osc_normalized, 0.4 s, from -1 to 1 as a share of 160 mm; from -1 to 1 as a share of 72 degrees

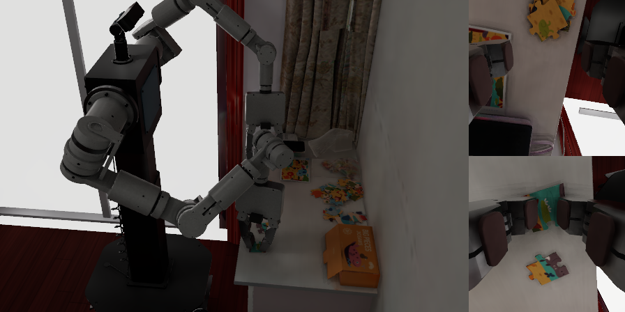R 483 -252 9, -2 1 -100, -96 26 2, 36. L 479 172 83, 3 -22 -97, -99 -13 0, 101. Camera 539 -1560 1284, -9 82 -56, 99 10 0

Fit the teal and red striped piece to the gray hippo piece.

[0.002, -0.010, 0.012, 0.005, 0.000, 0.053, 0.28, 0.000, 0.000, 0.000, 0.000, 0.000, 0.000, -0.97]
